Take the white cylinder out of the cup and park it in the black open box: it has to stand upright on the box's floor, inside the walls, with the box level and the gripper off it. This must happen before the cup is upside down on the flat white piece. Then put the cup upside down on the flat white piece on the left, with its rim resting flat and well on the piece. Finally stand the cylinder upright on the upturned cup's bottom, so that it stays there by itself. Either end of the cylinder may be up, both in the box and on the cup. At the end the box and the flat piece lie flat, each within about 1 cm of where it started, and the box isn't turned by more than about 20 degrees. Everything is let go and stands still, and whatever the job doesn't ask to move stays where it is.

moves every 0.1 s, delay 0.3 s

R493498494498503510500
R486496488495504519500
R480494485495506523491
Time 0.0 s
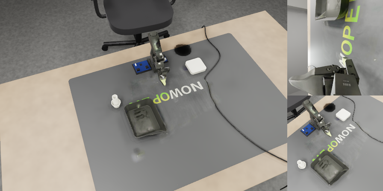C558 R521681369522553418528416453077

R476494484497506526491
R473494485500506527488
R471494486502506527492
R468494487503506526490
R465495489505505526493
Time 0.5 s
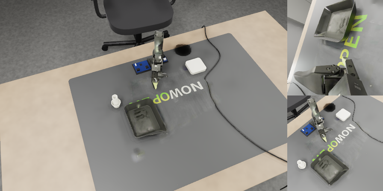C558 R507680362484555418559439447067

R462496492509505526491
R459497494511505525493
R458497498511505523491
R459497501512505521494
R470497502509503514494
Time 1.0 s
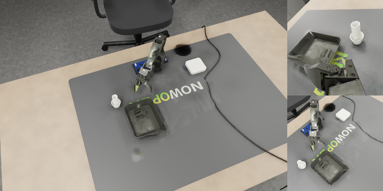C558 R488679358453553430572479434056

R481497502506502509500
R491499501504500504500
hold
hold
hold
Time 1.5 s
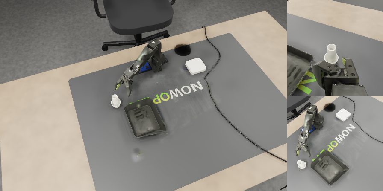C558 R474677359435548441570505428048

hold
hold
hold
hold
R498504495
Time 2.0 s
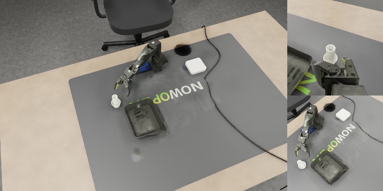C558 R474677359436549441570506429048

R495508491500498500500
R493508489
R492507488
R493504488497499502500
R494502490497499503500
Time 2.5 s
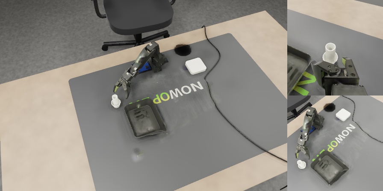C558 R471682356438553443570506429048

R498500492497498503484
R503499493498497502484
R505498494498497501460
R505498494498497502463
R503498496498498502474
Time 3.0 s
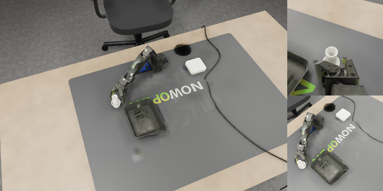C558 R470684353439552441572506431038

R501498498498499502480
R500498498498499502480
R500497498498499501480
R501498498
R501499498
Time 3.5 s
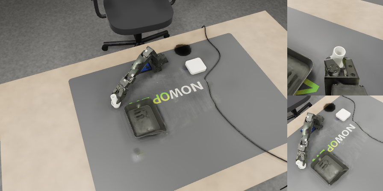C558 R471684352440552439573506432022

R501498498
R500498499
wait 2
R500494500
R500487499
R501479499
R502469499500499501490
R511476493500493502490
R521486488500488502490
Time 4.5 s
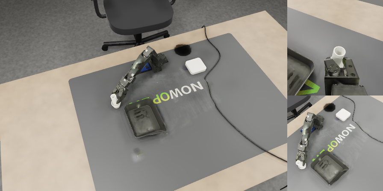C558 R471680352440552439574506433022

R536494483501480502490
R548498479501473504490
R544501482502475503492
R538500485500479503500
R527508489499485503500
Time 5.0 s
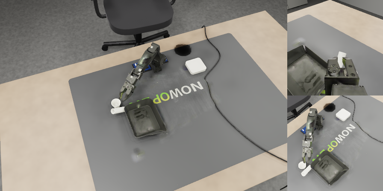C558 R489672342463549421592510463000

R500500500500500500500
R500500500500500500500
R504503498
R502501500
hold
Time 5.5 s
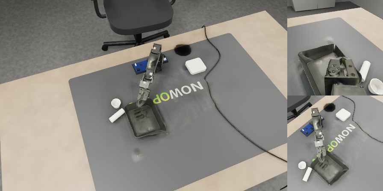C558 R497672338474545415597513477000

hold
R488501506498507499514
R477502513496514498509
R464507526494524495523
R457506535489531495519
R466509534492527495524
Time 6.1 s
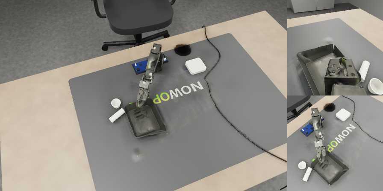C558 R493674340469544416595512471007

R475508530494522496517
R482514522495516498515
R488521514496511499509
R494523507500506497505
R498520503501502497500
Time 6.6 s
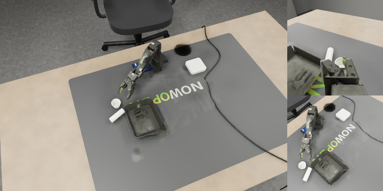C558 R477675355435528430573499432036

R498511502
R499504502
R499501502
R499501502
R498501501
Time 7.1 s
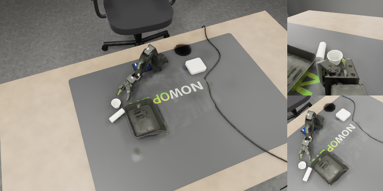C558 R475683357433530432571498429040

R499501502
hold
hold
hold
hold
R495506494499500499500
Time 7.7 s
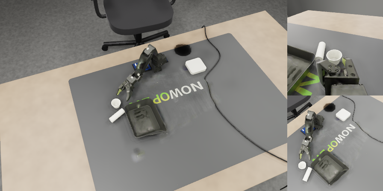C558 R475683357432530433570497428040

R490512489498501498500
R489508487
R489504488
R494502492499500500500
R500501496
R502501498501499499460
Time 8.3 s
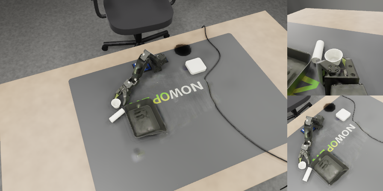C558 R471687353432529433569494428040

R502502498501499499460
R502502498501499499466
R501501499502499499466
R501502499502499499466
R501502499
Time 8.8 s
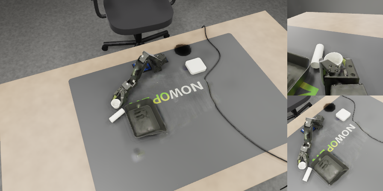C558 R470687352432528432569494428035

R502501499
R501501499
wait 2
R503498503
R505496507500501499490
R505498514500503499490
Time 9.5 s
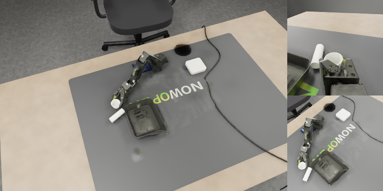C558 R470687352432529433569494428035

R503500519500506500490
R502501521500507500490
R502501522500508500490
R503504517500506499490
R503506511500504499490
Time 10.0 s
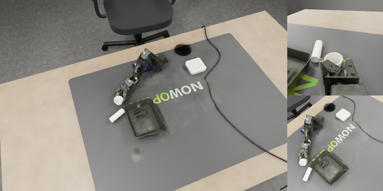C558 R473687358430531436566494425035

R501504506500502500514
R500502503500501500508
R499501503500502500506
R498498502
R498498502
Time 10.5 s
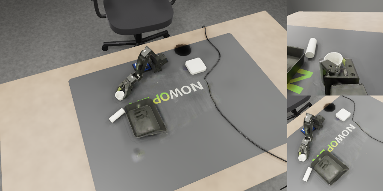C558 R474688362427532439562494422040

R498498501
R499498501
R499498503500502501509
R498498505500503500509
R501489505500502501507
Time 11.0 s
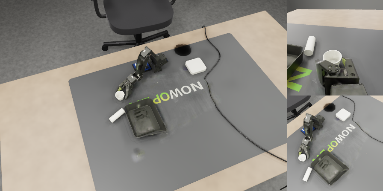C558 R474688363426531440562494422042

R503481504
R501479499505497504500
R499480494509494509500
R495476482515487520500
R492472471521482529500
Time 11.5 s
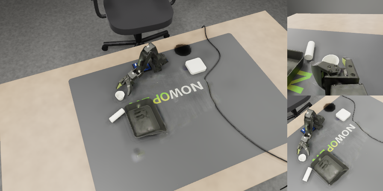C558 R474683365425531442561497421050

R493473468520481531500
R495476469519483532500
R498486468521483533506
R500491466521484536506
R502496465520485537507
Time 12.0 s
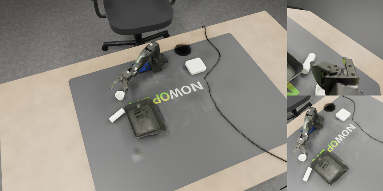C558 R470669352430516430565557449050

R504497466518486539505
R504501471514490532500
R504503475509492524500
R501508483506496513500
R499509490501498504500
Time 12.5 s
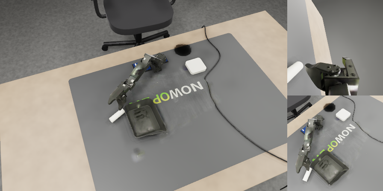C558 R470668333444501417512599493058

R500505495
R502500498
R502499499
R502500499
R502500498
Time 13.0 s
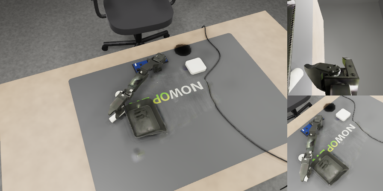C558 R469671330445498416505600495058

R502500498
R502500499
hold
hold
hold
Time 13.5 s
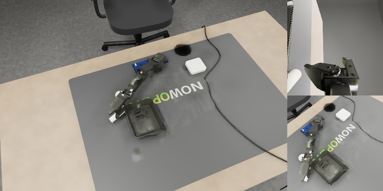C558 R470671330446499416504600496058

hold
R501505499
R501512498
R501515498
R501512499499500501500
R497502503498501501500
R493498506499503500500
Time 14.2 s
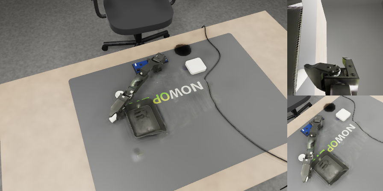C558 R470676329446502416506600499058

R491495508499504500500
R490492509498505501500
R490495510498505501500
R489496510498505501500
R489495510499505501500
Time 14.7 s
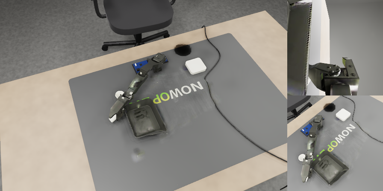C558 R468677331443504418507600500058

R490494510498505501500
R491495509498505501500
R492496508498504501500
R494497506498503501500
R497498503
